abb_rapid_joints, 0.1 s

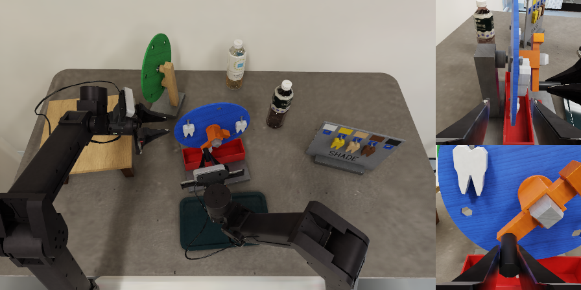R joints 55 112 51 52 42 4, 379 24 146, 96 21 -15, 22 -98 2, 16. L joints -1 106 87 -35 64 53, 429 139 225, 22 -90 -37, -97 -24 0, 38. Camera 1 3 873, 50 -1 -87, 0 -100 1
T_ROB_R: MoveAbsJ [54.9,111.5,50.7,52.4,41.6,4.2], vmax, fine, tool0;
T_ROB_R: g_MoveTo 15.8;
T_ROB_L: MoveAbsJ [-0.6,106.3,86.8,-34.7,64.3,53.4], vmax, fine, tool0;
T_ROB_L: g_MoveTo 38.0;

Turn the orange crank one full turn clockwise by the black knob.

T_ROB_R: MoveAbsJ [55.7,110.2,52.5,49.7,41.9,4.8], vmax, fine, tool0;
T_ROB_R: g_MoveTo 5.8;
T_ROB_L: g_MoveTo 37.9;
